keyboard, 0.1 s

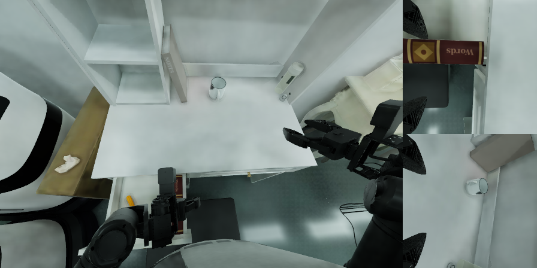R 350 396 250, -30 58 76, 93 1 36, 92. L -19 641 20, 18 95 24, 98 -20 7, 92. Camera 621, 8 89 45, 100 -8 0

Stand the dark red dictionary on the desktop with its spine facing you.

L> a10 f3 w6 i1 j2
